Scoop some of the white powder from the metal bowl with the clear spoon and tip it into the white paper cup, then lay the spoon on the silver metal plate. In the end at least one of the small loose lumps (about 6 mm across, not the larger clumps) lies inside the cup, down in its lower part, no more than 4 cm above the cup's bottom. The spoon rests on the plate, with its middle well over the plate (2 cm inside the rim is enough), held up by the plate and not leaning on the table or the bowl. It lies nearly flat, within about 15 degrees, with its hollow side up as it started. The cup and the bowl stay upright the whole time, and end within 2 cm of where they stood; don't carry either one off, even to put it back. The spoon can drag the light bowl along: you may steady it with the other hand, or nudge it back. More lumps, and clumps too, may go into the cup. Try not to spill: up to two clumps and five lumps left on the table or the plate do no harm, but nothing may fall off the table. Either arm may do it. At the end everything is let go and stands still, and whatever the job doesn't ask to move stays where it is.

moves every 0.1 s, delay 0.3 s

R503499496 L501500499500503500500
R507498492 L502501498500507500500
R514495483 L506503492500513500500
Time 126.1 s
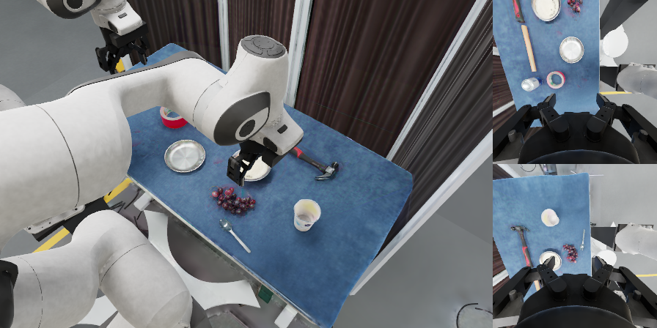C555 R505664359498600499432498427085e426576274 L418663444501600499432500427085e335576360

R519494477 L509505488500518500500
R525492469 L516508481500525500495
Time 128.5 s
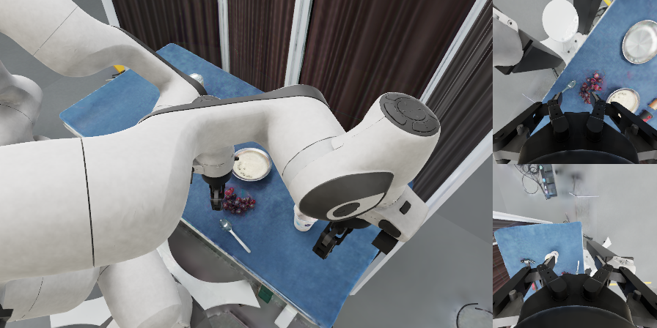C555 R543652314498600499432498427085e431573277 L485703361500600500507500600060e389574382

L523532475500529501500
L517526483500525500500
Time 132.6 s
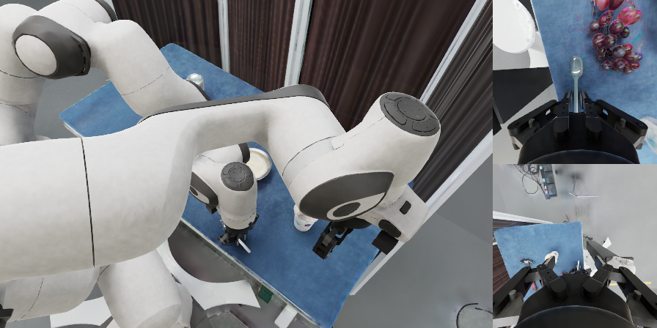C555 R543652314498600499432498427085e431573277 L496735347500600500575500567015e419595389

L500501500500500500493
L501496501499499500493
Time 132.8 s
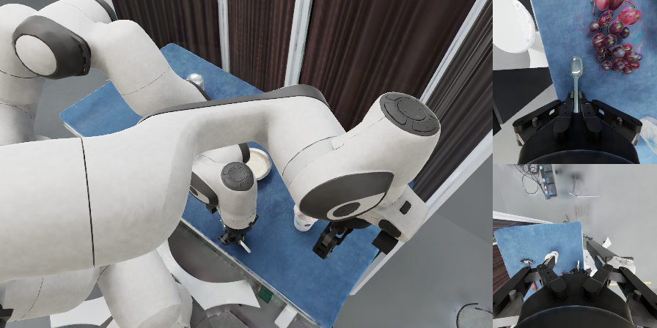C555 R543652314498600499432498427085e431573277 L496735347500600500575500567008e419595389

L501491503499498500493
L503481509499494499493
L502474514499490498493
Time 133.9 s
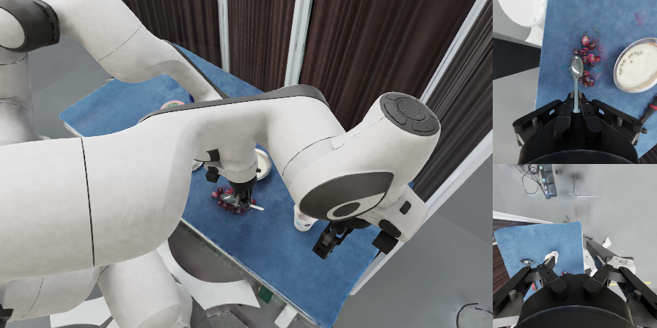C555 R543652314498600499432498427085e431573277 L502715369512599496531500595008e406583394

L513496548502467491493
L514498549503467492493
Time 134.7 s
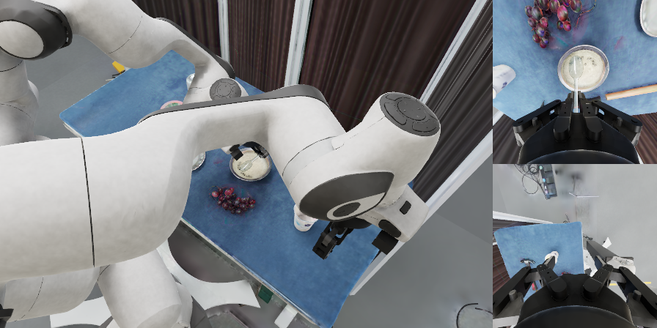C555 R543652314498600499432498427085e431573277 L513712411528593522438500578008e407584392

L502503505501497499493
L500501502
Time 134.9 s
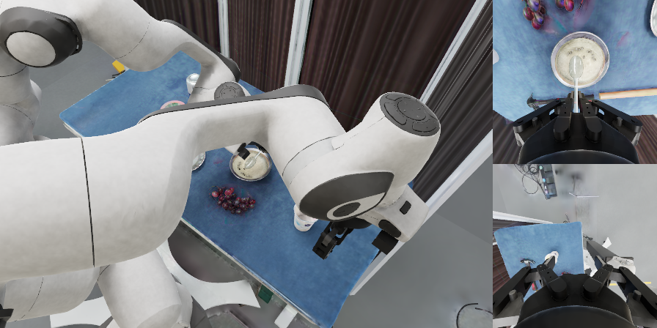C555 R543652314498600499432498427085e431573277 L515714416527592528428500569008e410586391

hold
hold
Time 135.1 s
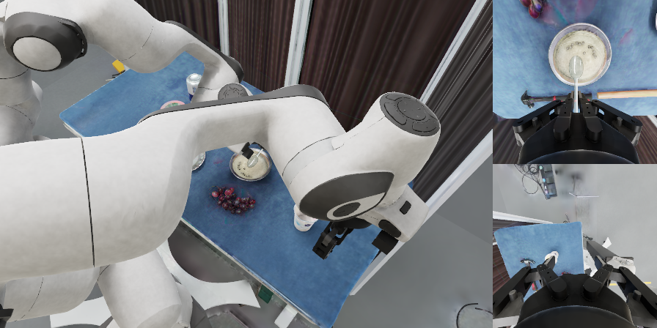C555 R543652314498600499432498427085e431573277 L515715418527592530425500566008e411587390

hold
hold
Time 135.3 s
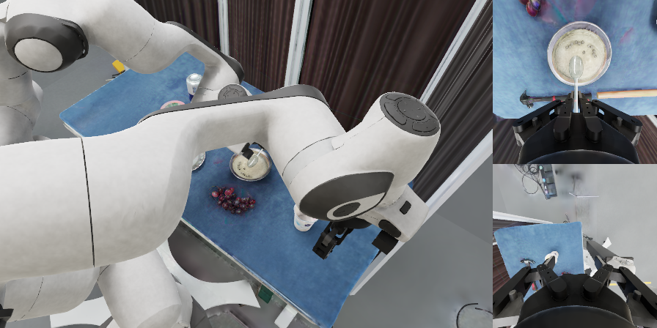C555 R543652314498600499432498427085e431573277 L515715418527591531425500566008e411587390

hold
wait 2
L496508501
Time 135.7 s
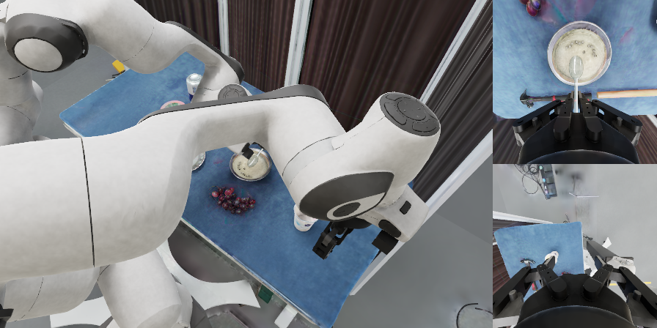C555 R543652314498600499432498427085e431573277 L515715418527591531425500566008e411587390

L493517502
L494521500
L498518498
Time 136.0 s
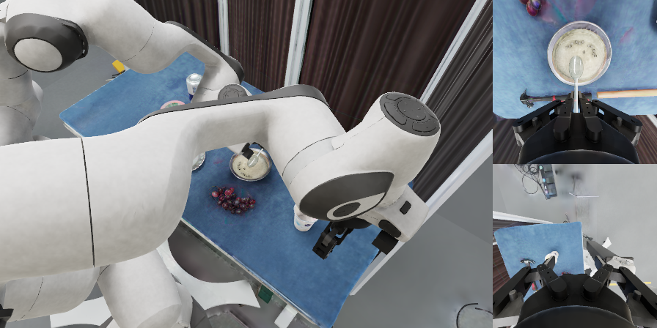C555 R543652314498600499432498427085e431573277 L515715418527591531425500566008e411587390

L500510497
L500506498499500500493
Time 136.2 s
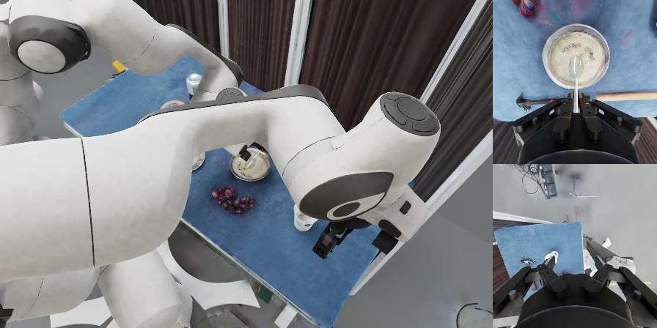C555 R543652314498600499432498427085e431573277 L513719419526591531425499566008e412588390

L499504498498500501493
L498503497
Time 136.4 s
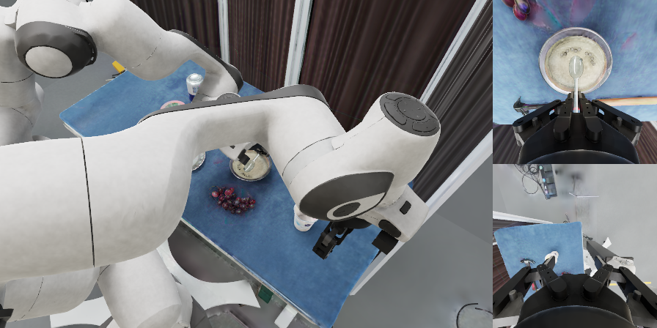C555 R543652314498600499432498427085e431573277 L513722418527591531425500566008e414590389

L496503495498500502493
L495503494498500502493
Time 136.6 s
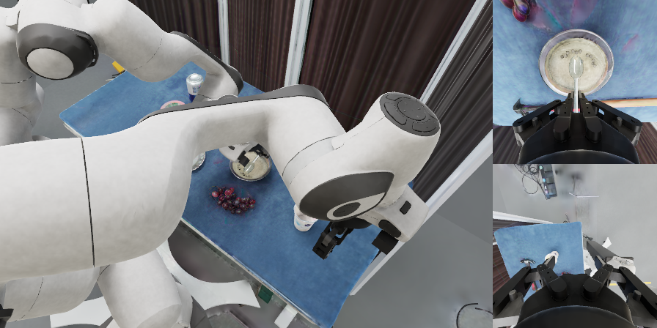C555 R543652314498600499432498427085e431573277 L512723418526592530425500566008e415590389

L495502494497500502493
L495502495497500502493
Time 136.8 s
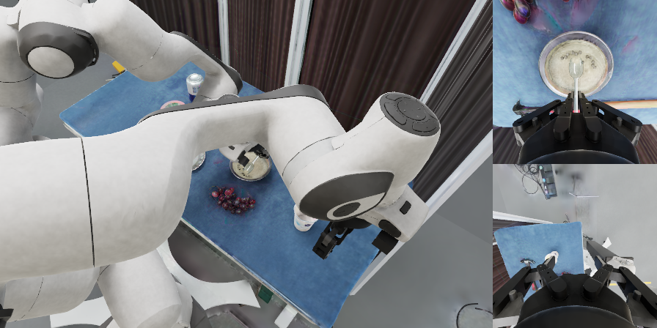C555 R543652314498600499432498427085e431573277 L512724417526592529425500566008e415590390

L496502496496500504493
L498502498495500505493
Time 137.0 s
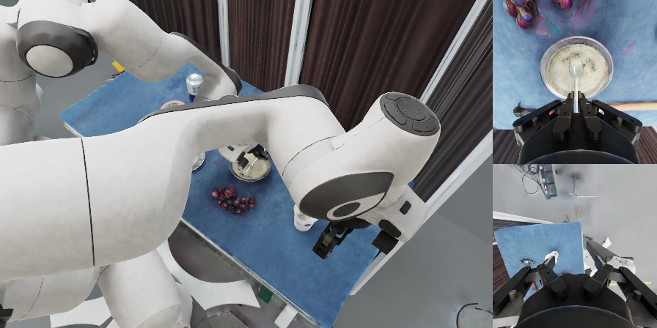C555 R543652314498600499432498427085e431573277 L511724416524593528425500566008e414590390

L501499500492500507493
L502496501491500508493
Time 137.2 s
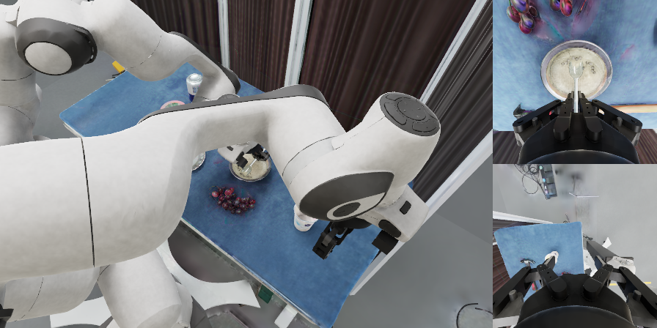C555 R543652314498600499432498427085e431573277 L510725415523594526425500566008e414589391

L503492501488500510493
L503491500486500512493
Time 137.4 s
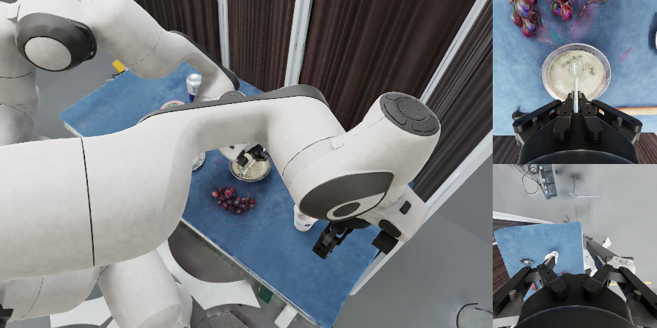C555 R543652314498600499432498427085e431573277 L509725415519596522425500566008e413589394

L503489499485501512493
L503487500486501511493
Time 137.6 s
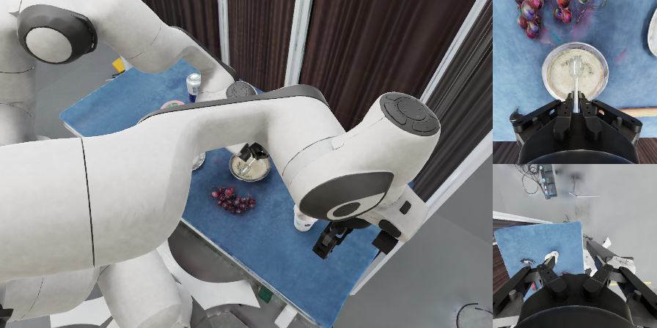C555 R543652314498600499432498427085e431573277 L509724415513598516424499565008e413590398

L502490498489500508493
L502493498492500506493
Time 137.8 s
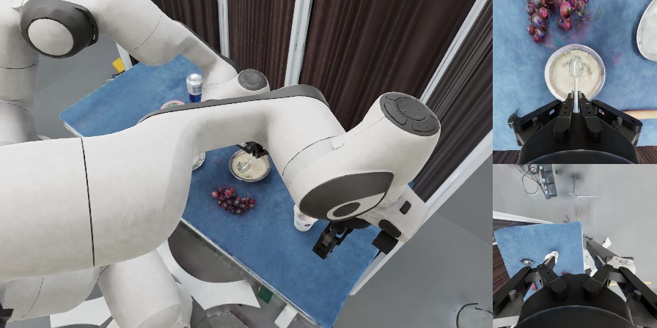C555 R543652314498600499432498427085e431573277 L510722415504600506424499565008e413590402

L502498498496500503493
L502500498
